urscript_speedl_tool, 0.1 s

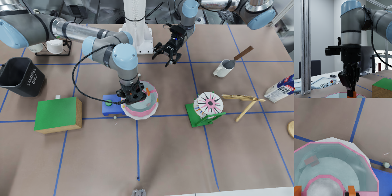R -51 654 305, 1 100 1, -94 1 -35, 11. L 89 573 465, -58 0 -81, -81 0 58, 76. Camera 823, 4 91 42, 100 -4 0

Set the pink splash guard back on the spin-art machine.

speedl(in_tool([-0.001, -0.001, -0.004, 0.00, 0.00, 0.00]), a=5) # right
rq_move(240) # right
speedl(in_tool([0.000, 0.000, 0.000, 0.00, 0.00, 0.00]), a=5) # left
rq_move(33) # left
